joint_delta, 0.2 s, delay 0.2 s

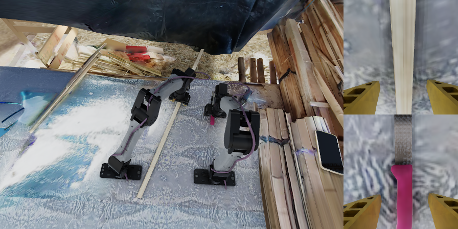R joints -1 100 58 -36 0 1, 341 -237 22, 22 -1 -98, -3 -100 0, 59. L joints -34 141 122 -68 -1 -17, 410 -40 23, 7 -2 -100, -29 -96 0, 58. Camera -136 -7 918, 46 1 -89, 6 -100 2

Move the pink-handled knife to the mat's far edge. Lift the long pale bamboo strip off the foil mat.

R501521482555503501499 L498504472525501497499
